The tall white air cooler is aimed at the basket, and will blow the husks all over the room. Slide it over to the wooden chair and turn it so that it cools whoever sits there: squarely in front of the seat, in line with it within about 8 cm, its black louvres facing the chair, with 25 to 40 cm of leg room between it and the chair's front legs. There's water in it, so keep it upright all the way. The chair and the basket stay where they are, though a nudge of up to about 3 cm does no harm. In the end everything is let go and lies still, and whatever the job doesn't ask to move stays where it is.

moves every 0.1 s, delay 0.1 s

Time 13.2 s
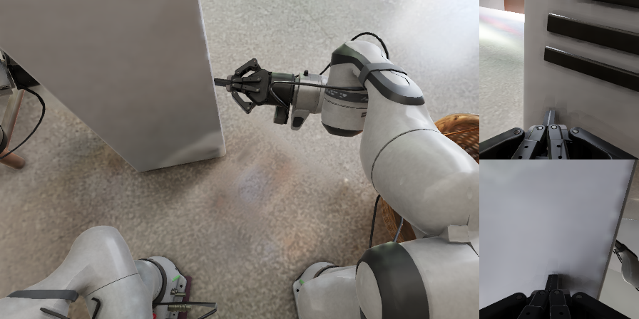C572 R482671348401500513487521403000e560600242 L399685376579537549557485419000e364640226

R470498453500488501500 L510503531
R485496467501491500500 L501500514500500499500
R498495479501494500500 L493498499
R514493487501497500540 L476491480500499498540
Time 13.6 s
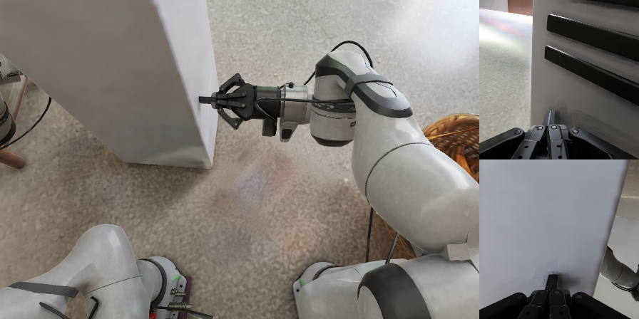C572 R475671338400500505495522403000e560600238 L401685384578537550558487420000e363640232

R524491490502498501540 L463486464500498498540
R537489492502500501540 L449478447501498499540
R546486493502501501540 L442474435502498499540
R546486492502501501540 L445476434502498499540
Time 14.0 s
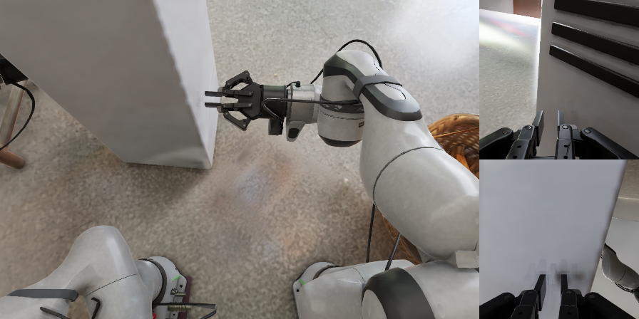C572 R480669338400501506494524403025e561600236 L389681376577537553561486422024e365640224

R542486491502501501540 L452480438502499500540
R532488489501499501540 L467486453502501500540
R524491488501499501540 L480490467502502500540e504510476
R514494488500498501531 L492494483502503500532e499510489
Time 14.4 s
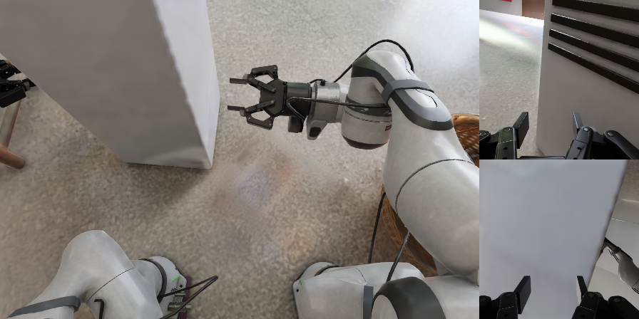C572 R491666339400501510491527404061e563600232 L373675357574537557564486425059e370639209

R508496488499497501522 L500496493502503500523
R505497488499497501513 L503497498502503499515
R504498489498497501500 L504497498501503499506
R505498489498497501500 L504498499501503499500
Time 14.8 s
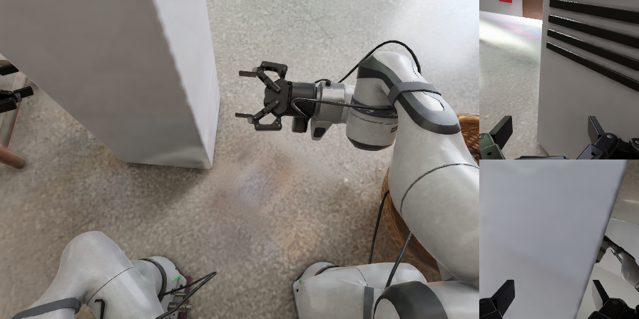C572 R493665339401500511490528404088e563600230 L371674355574536557564488424087e370640206

R505498489498497501500 L504498498501503499500
R504497491499497501500 L502498499
R503497494
R501498497
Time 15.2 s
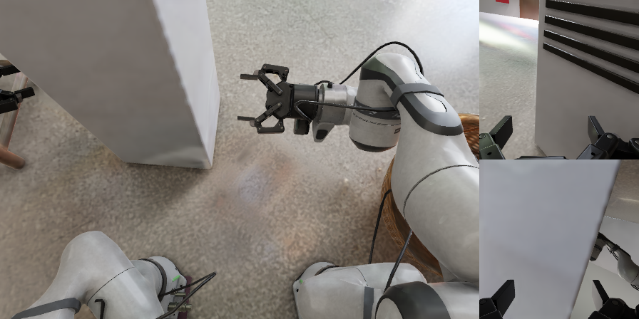C572 R494665336400500508492528404088e564600230 L372674354575536556563488423087e370641206

hold
hold
hold
L499502500
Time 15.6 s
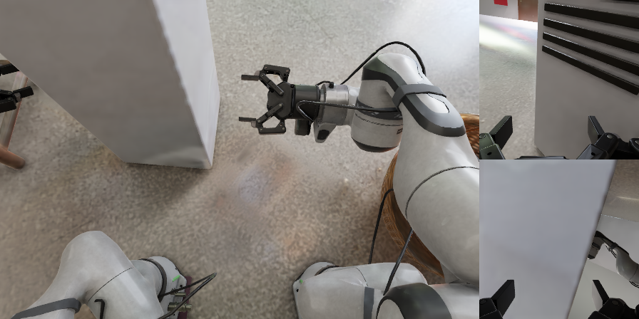C572 R495665336400499508493527404088e564600230 L372673354576535555562488423087e369642206

L500503500
L500503500
L500503500
L500502500
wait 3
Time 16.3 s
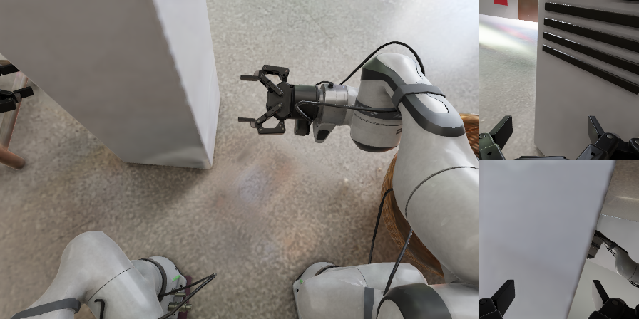C572 R494665336400499507493527404088e564600230 L372673354576535555562488423087e369642206

hold
hold
hold
hold
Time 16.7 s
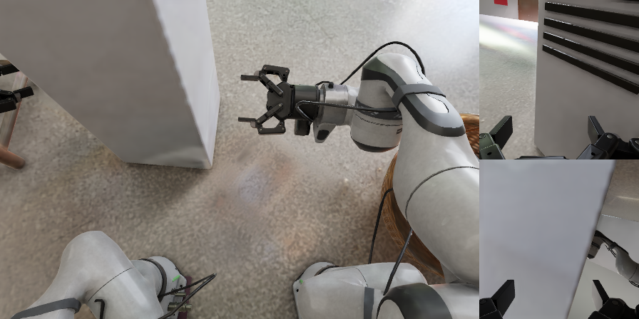C572 R494665336400499507493527404088e564600230 L372673354576535555562488423087e369642206

hold
hold
hold
hold
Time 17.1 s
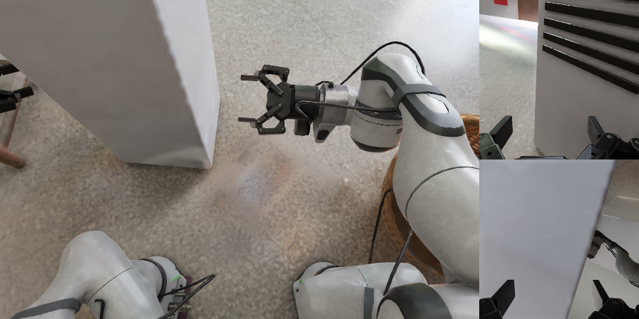C572 R494665336400499507493527404088e564600230 L372673354576535555562488423087e369642206

hold
hold
hold
hold
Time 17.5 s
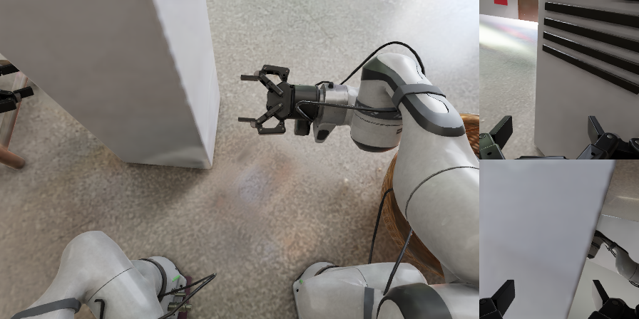C572 R494665336400499507493527404088e564600230 L372673354576535555562488423087e369642206

done
